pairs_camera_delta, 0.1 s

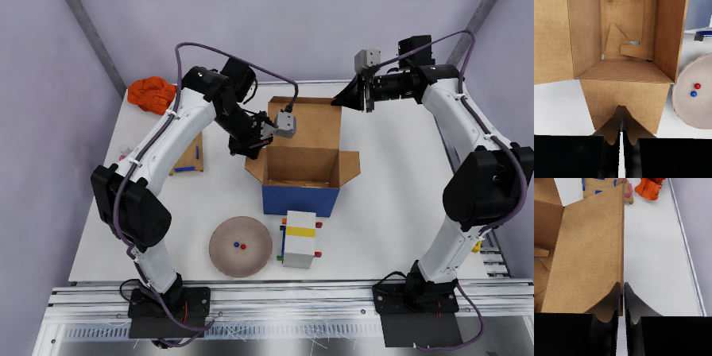R 171 -192 792, -94 3 33, 5 -97 23, 2. L -28 -56 776, 53 43 73, -4 87 -48, 0. Camera 855, -2 -50 -86

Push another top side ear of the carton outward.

R: position x=+0 y=+0 z=+0 rotation rx=+0.1 ry=-0.1 rz=+0.0 grip=-2 | L: position x=-1 y=-9 z=-22 rotation rx=-0.2 ry=-0.6 rz=+1.5
